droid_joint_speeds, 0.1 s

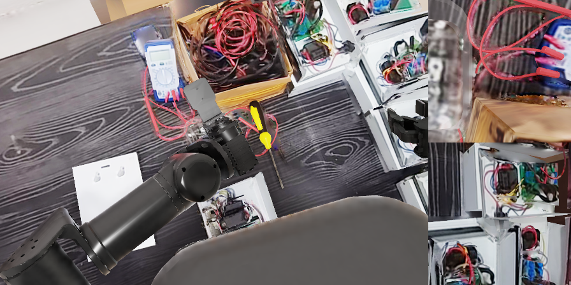R joints 15 -107 54 -136 -84 -22 -34, 297 -369 221, 66 2 -75, 4 -100 0, 49. L joints -27 13 -74 -83 100 5 79, 374 -21 58, 33 9 -94, 27 -96 0, 83. Camera 158 30 939, 23 -6 -97, -25 -97 0

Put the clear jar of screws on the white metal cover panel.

[0.00, 0.00, 0.00, 0.00, 0.00, 0.00, 0.00, 0.53, 0.10, 0.46, 0.01, -0.73, 0.04, 0.06, 0.20, 0.37]
